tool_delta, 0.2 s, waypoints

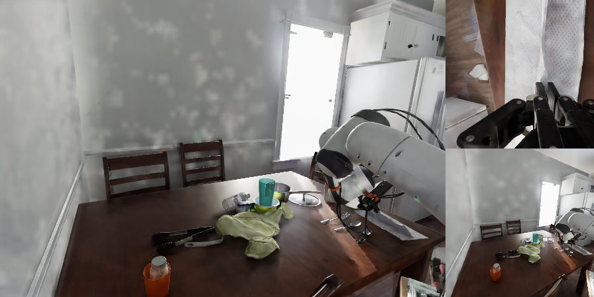R 763 504 1019, 67 74 12, -72 68 -17, 9. Camera 574, 1 21 98, 100 -3 0

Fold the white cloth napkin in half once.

R505506497504499500491
